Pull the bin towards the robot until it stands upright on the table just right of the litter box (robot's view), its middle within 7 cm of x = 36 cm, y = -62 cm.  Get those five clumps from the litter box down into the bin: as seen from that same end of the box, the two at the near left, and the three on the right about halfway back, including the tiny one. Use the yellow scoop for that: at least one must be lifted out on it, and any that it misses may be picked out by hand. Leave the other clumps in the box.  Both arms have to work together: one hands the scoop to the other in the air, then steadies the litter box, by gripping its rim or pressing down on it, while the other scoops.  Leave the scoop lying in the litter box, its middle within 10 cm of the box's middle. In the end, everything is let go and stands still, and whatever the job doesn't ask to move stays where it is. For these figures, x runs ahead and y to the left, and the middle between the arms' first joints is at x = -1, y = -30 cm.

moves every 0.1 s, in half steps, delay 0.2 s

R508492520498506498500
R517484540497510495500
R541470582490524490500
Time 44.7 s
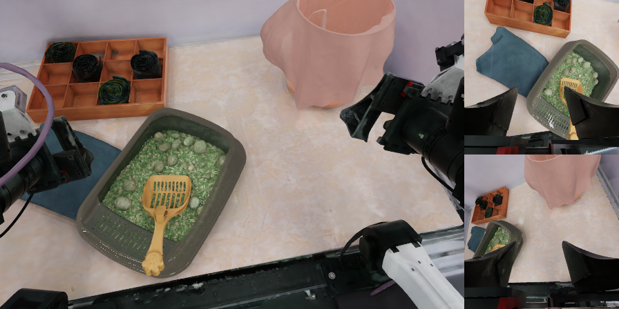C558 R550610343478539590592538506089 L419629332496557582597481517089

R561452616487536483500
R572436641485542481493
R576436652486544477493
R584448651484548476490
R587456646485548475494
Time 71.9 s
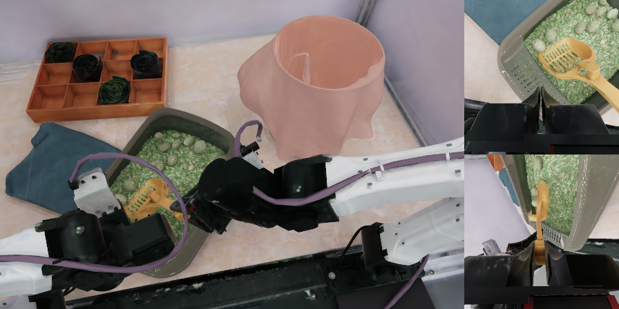C558 R469640314436564543553577464016 L441657309475568569591493541000

R458488526500472502490 L486552469478500508500
R459488531502472502490 L486552469478500508500
R460494527504478503490 L486552469478500508500
R462496525504484503490 L486552469478500508500
R475498515504490501490 L486552469478500508500
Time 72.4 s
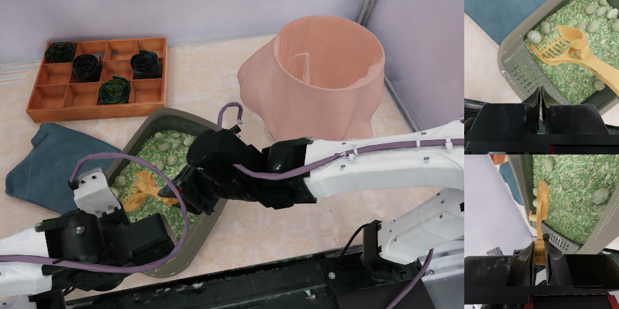C558 R463640321432564536555577468016 L441657309475568569591493541000

R486498509502494498490 L486552469478500508500
R496506501505496505490 L486552469478500508500
R502514498508496512490 L488552469478500508500
R509524498509496516490 L486552469478500508500
R509526496510498520490 L486552469478500508500
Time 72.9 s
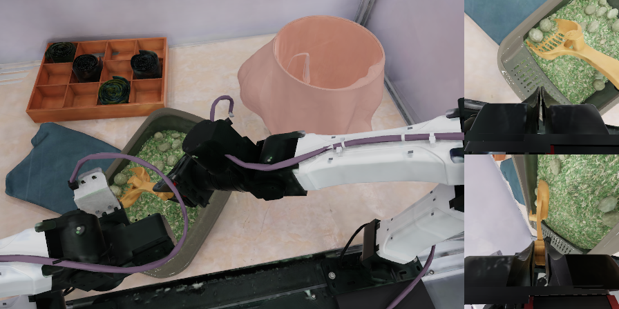C558 R460641323430563535556578471016 L441657309475568569591493541000

R507526495512498523490 L486554469478500510500
R507526493514498523490 L486552469478500508500
R507526493515500525490 L486554469478500508500
R505524495515500525490 L486554469478500510500
R505520497517502526490 L486552467478500508500
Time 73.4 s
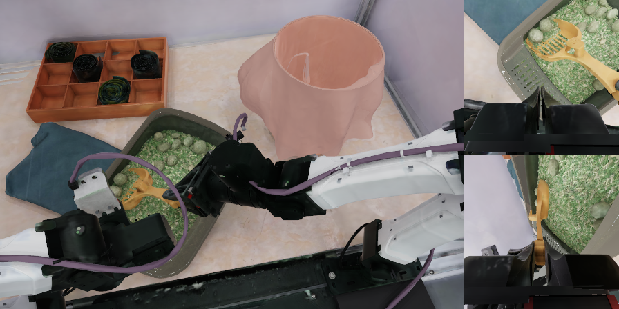C558 R464646322422551537545586477016 L441657309475568569591493541000

R502514498517502526490 L488552469478500508500
R505504497517502526490 L484554468478500510500
R506494499517502526490 L484554468478500508500
R518486493514502521490 L486554467478500510500
R531480488513500519490 L486554469478500508500
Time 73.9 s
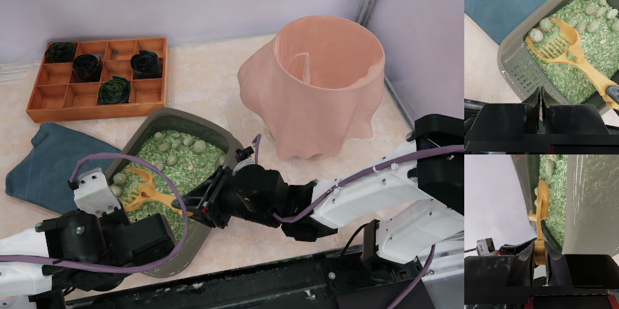C558 R467652320416536540532593483016 L441657309475568569591493541000

R548472483511502516490 L486552469478500508500
R559468481509502514490 L484554468478500508500
R561450481511502516490 L486552469478500508500
R556434485513504519490 L488552469478500508500
R537418489514504523490 L488552469478500508500
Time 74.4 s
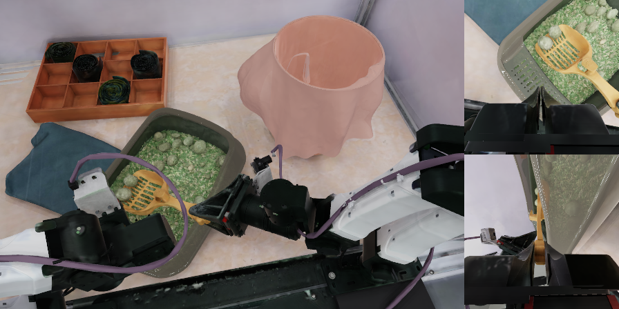C558 R477653317414530542526596486016 L441657309475568569591493541000

R517400495515504529490 L486552469478500508500
R500400500512504531490 L486552469478500508500
R491404502512504531490 L486552469478500508500
R488414500511502529490 L486552469478500508500
R485416501509502528490 L486552469478500508500
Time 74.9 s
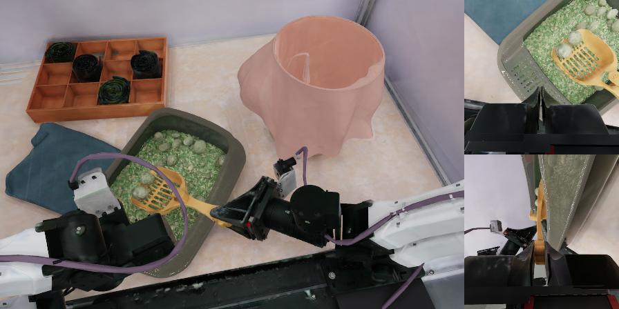C558 R486649315415527545525596490016 L441657309475568569591493541000

R484416501508500530490 L486552469478500508500
R481414502508500532490 L486552469478500508500
R482410500508500532490 L486552469478500508500
R482410500508500532490 L486552469478500508500
R482412500508500532490 L486552469478500508500
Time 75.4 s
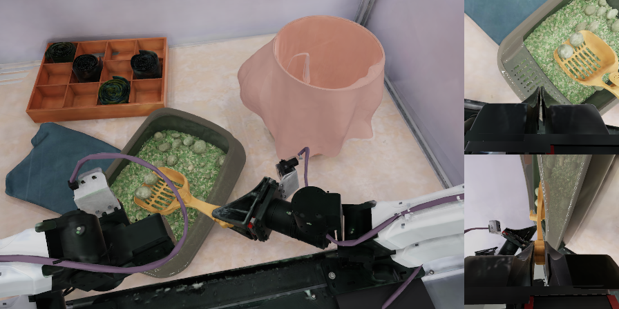C558 R486649315415528546526596491016 L441657309475568569591493541000

R481420502506500530490 L486552469478500508500
R483432505505500525490 L486552469478500508500
R485442503504500521490 L486552469478500508500
R489458502503500517490 L486552469478500508500
R494478501500500508490 L486552469478500508500
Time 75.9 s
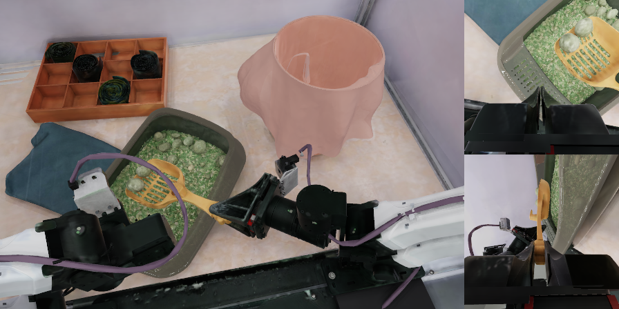C558 R485643315413519546518598493016 L441657309475568569591493541000

R498492500 L486552469478500508500
L486552469478500508500
R500504500 L486552469478500508500
R500506500 L486552469478500508500
R500506500 L486552469478500508500
